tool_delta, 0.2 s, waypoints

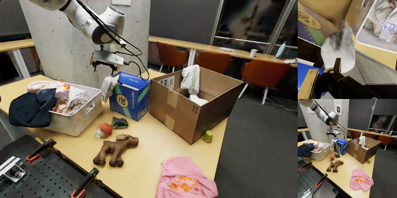R -239 330 794, -32 91 27, -94 -28 -17, 89. Camera 635, 3 53 85, 100 -5 0

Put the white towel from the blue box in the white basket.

R492437505498486461499
